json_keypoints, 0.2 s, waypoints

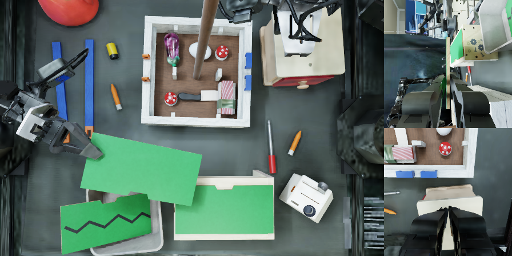R 199 -176 191, 1 -1 -100, 100 -2 1, 0. L -32 156 209, -44 -88 -17, 4 17 -98, 5. Camera -2 3 701, 3 -3 -100, 0 -100 3
{"right": {"points": [197.7, -174.8, 311.5, 188.7, -175.3, 191.4, 208.6, -175.7, 191.5]}, "left": {"points": [20.6, 261.7, 229.3, -31.3, 157.8, 196.5, -32.4, 153.6, 221.1]}}

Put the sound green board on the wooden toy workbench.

{"right": {"points": [197.3, -174.5, 311.7, 188.2, -175.2, 191.6, 208.2, -175.6, 191.8]}, "left": {"points": [-5.5, 245.1, 222.2, -54.6, 140.5, 188.3, -55.2, 136.4, 207.8]}}
